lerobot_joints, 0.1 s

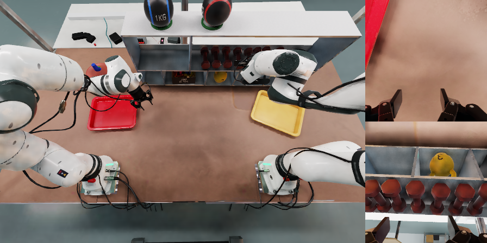R joints 16 -19 7 -146 -57 160 -108, 515 -315 334, 68 -3 -73, -1 100 -5, 88. L joints -28 8 0 -140 -30 140 -36, 375 259 101, -21 -27 -94, 54 -83 12, 63. Camera -46 20 935, 35 1 -94, 0 -100 -1
{"right_j1.pos": 16.0, "right_j2.pos": -19.1, "right_j3.pos": 7.3, "right_j4.pos": -145.9, "right_j5.pos": -56.7, "right_j6.pos": 159.9, "right_j7.pos": -107.5, "right_grip.pos": 100, "left_j1.pos": -28.3, "left_j2.pos": 8.2, "left_j3.pos": -0.4, "left_j4.pos": -139.6, "left_j5.pos": -30.0, "left_j6.pos": 140.1, "left_j7.pos": -35.7, "left_grip.pos": 71}

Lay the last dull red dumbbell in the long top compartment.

{"right_j1.pos": 16.3, "right_j2.pos": -22.7, "right_j3.pos": 6.8, "right_j4.pos": -149.0, "right_j5.pos": -55.7, "right_j6.pos": 157.9, "right_j7.pos": -108.8, "right_grip.pos": 100, "left_j1.pos": -28.3, "left_j2.pos": 8.2, "left_j3.pos": -0.4, "left_j4.pos": -139.6, "left_j5.pos": -30.0, "left_j6.pos": 140.1, "left_j7.pos": -35.7, "left_grip.pos": 71}
